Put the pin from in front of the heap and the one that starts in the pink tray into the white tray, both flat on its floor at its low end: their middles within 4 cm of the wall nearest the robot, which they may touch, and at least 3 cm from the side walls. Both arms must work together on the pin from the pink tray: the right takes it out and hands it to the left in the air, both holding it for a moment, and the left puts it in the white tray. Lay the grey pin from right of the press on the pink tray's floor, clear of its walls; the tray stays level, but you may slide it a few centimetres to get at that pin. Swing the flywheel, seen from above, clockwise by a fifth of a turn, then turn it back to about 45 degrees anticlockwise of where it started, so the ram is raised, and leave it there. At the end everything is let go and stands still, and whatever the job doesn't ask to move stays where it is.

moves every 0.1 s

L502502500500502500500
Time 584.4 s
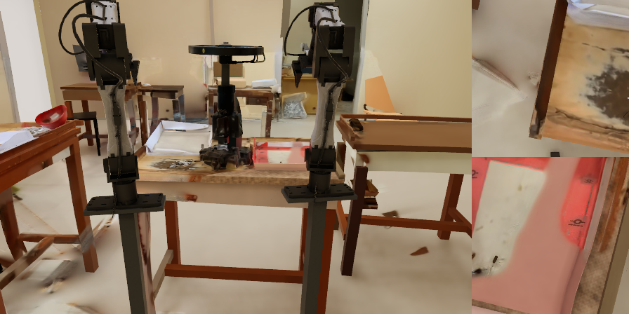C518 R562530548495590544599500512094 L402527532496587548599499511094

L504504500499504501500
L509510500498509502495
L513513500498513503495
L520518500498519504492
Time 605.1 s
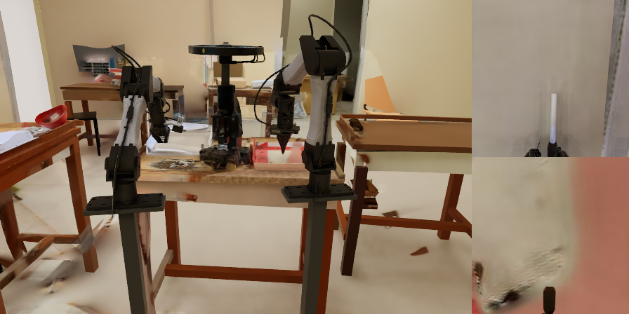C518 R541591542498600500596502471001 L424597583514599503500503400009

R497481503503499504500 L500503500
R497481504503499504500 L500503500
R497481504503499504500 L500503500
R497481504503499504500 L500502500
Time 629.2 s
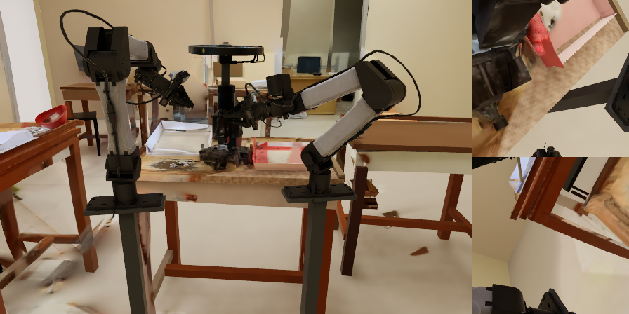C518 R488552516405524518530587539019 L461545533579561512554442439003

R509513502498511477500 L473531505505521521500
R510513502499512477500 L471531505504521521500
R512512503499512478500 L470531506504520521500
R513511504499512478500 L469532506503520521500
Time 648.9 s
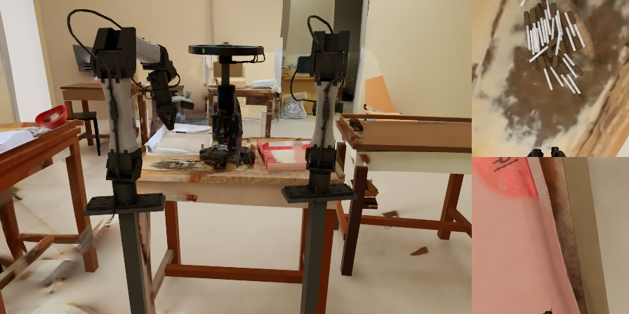C518 R580570547508596526596500471000 L441567537515598516533510406007

L530506484501485485500
L533504483501484484500
L536504483502482483500
L532506485501485486500
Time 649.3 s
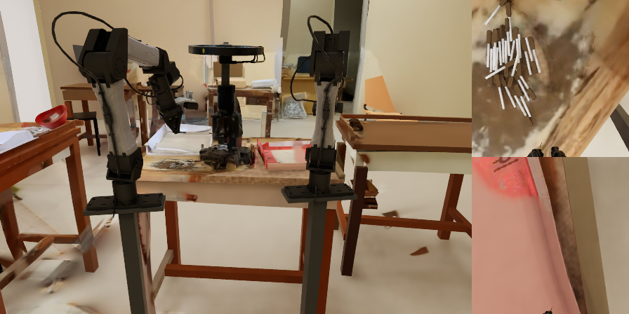C518 R580570547508596526596500471000 L448568529523595520547507412007

L536503487502484486500
L541502491503482486500
L539505491502484487500
L541504494504482489507
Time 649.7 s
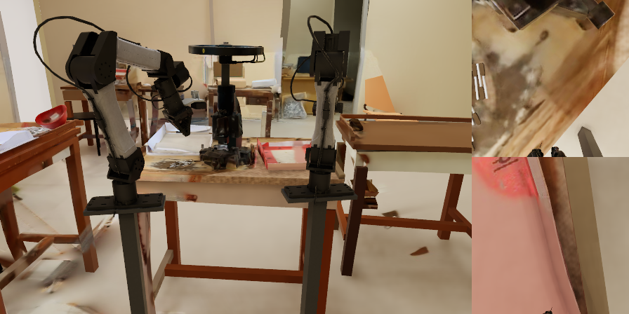C518 R580570547508596526596500471000 L458567522530592525558503418008

L542504499505479490507
L546505498506479491500
L546505502506478492500
L546505506507477493500
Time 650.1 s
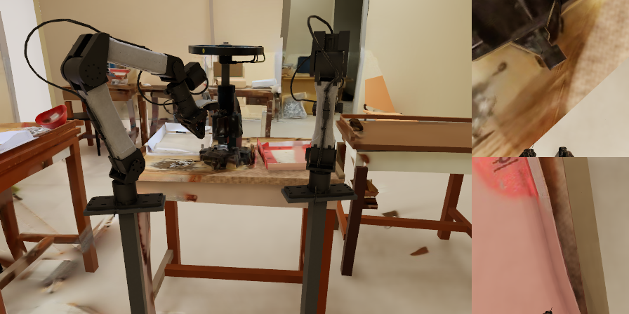C518 R580570547508596526596500471000 L471568517531590532568502427013

L546506508507477493500
L547512514505478495505
L547514520504479497505
L544510523504482497500
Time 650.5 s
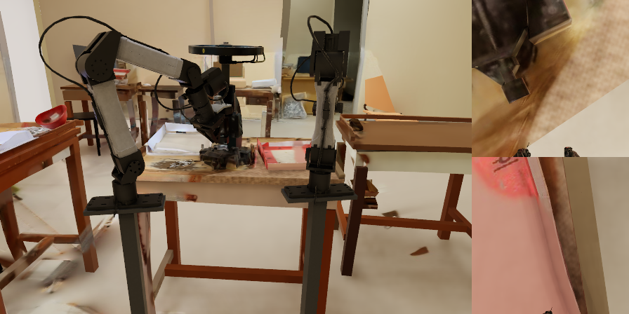C518 R580570547508596526596500471000 L482572516526589536577504436017

L545509527505485497500
L545511528503488499500
L542514527502490500500
L542518526501492501500
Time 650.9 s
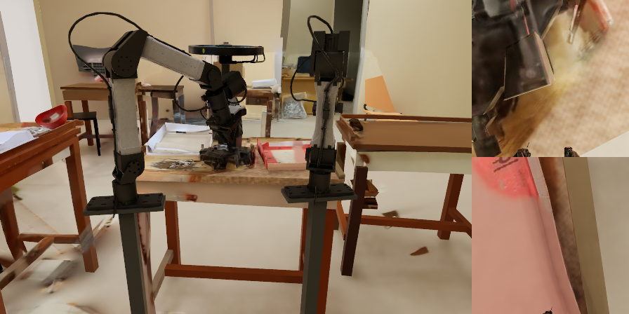C518 R580570547508596526596500471000 L493574522521590539583505445017

L540521524500493502500
L538520521500494502500
L529526517498495505500
L518529513495496507500
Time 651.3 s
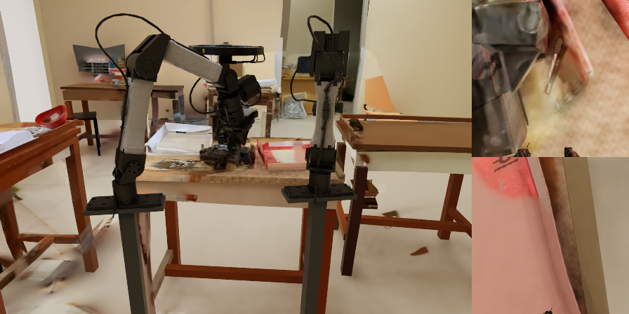C518 R580570547508596526596500471000 L504578530518591539586505449017

L513530511494496508500
L508527507495497507500
L505526504494498507500
L503525504494498506500
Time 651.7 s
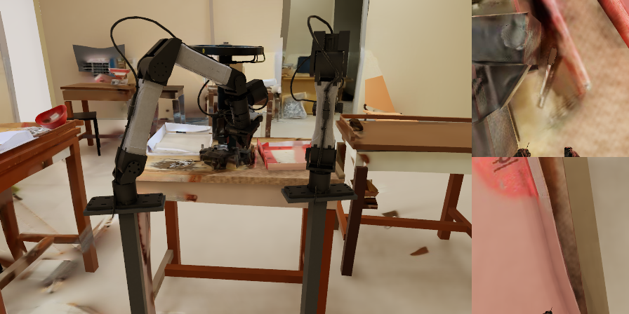C518 R580570547508596526596500471000 L507581531513593536586507449017

L503526505494498506500
L501528504493498506500
L501528503493498505500
L502525502494499504500
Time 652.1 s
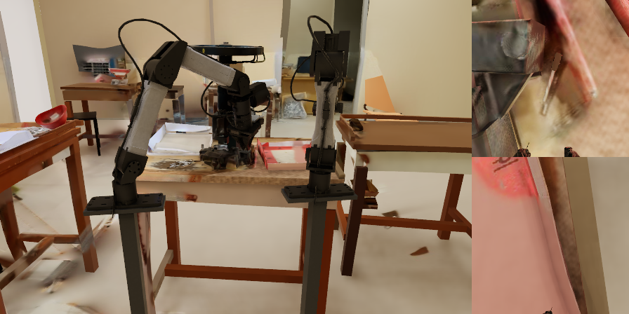C518 R580570547508596526596500471000 L507584533509594532586509450017

L502525502494499504500
L503525502494499504500
L503524502495500504500
L502523500496500504500
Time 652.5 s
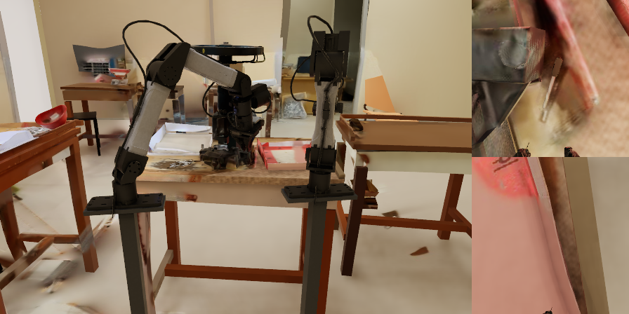C518 R580570547508596526596500471000 L508585534508595530587508451017

L502521499496500503500
L502519500497500503500
L503519500497500502500
L503520500497500502500
L503520500497500502500
L503520500497500502500
L502520500497500503500
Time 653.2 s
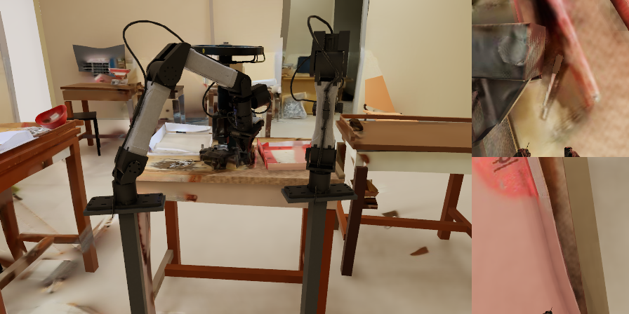C518 R580570547508596526596500471000 L508585534508595530586508451017

L502520500497500503500
L502517500497500502500
L503512501
L503511501
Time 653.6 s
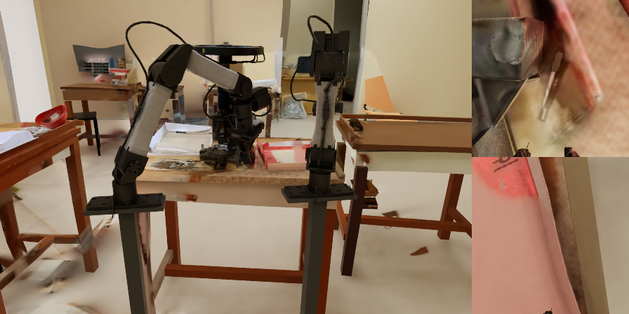C518 R580570547508596526596500471000 L507588534507596528586509450017

L503510501
L503510501
L502510501
L503510501
L503510501
L503510501
L503510501
L503510501
L502510501
L501507500
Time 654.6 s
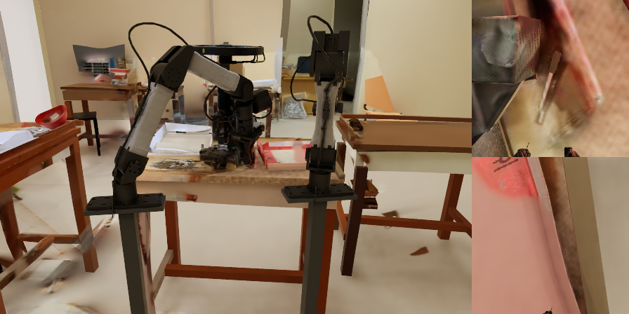C518 R580570547508596526596500471000 L508590534505596527586509450017

L501503501
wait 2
L501502501
L501503502
L501506503
L502509504
